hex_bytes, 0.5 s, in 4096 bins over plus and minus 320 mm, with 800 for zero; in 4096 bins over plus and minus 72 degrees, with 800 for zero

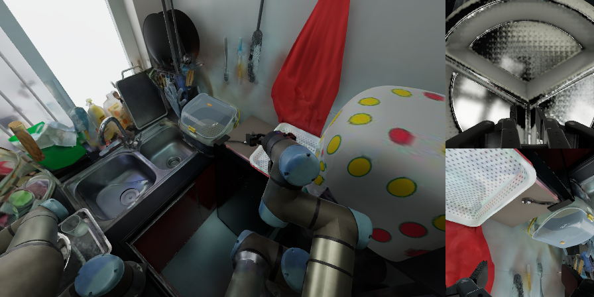R 147 486 495, -3 52 85, -100 -1 -3, 88. L -687 833 174, -1 100 -3, -91 1 42, 25. Camera 1104, 0 75 66, 100 0 0

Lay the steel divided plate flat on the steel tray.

8008008008008008000007FD7FF88E800800800FF0
